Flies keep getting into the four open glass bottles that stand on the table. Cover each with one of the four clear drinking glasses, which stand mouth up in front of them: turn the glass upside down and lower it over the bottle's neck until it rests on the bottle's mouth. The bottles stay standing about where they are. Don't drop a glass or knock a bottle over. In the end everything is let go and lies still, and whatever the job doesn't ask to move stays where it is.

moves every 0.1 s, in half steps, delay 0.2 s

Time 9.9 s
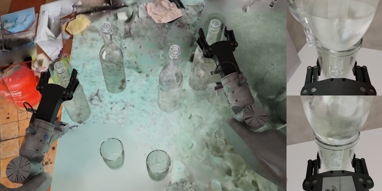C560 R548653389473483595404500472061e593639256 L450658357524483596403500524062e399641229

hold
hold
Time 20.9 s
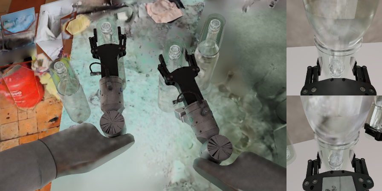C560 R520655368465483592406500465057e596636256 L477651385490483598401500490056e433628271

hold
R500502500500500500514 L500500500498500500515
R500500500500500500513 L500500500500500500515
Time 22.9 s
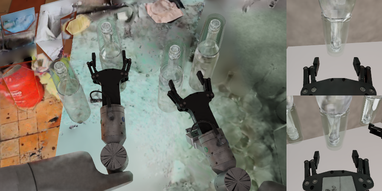C560 R527655350465483592407500465069e609632247 L480651365490483598401500490069e422631265

hold
hold
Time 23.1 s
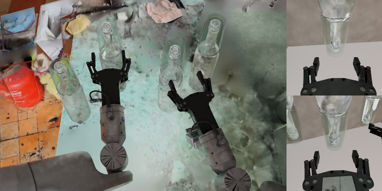C560 R527655350465483592407500465069e609632247 L479651365490483598401500490069e422631265

hold
hold
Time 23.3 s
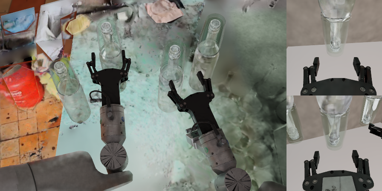C560 R527655349465483592406500465069e609632247 L479651365490483598401500490069e422631265

hold
hold
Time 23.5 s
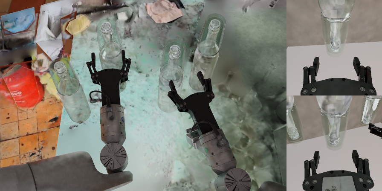C560 R527655349465483592406500465069e609632247 L479651365490483598401500490069e422631265

hold
hold
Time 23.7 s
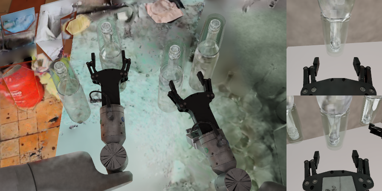C560 R527655349465483592406500465069e609632247 L479651365490483598401500490069e422631265

hold
hold
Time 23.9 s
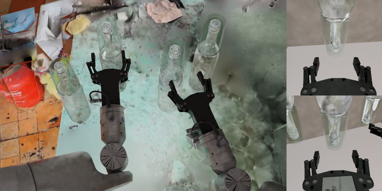C560 R527655349465483592406500465069e609632247 L479651365490483598401500490069e422631265

hold
hold
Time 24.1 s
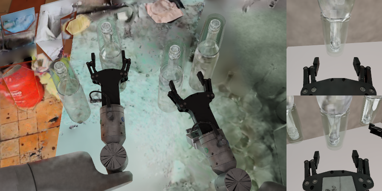C560 R527655349465483592406500465069e609632247 L479651365490483598401500490069e422631265

done
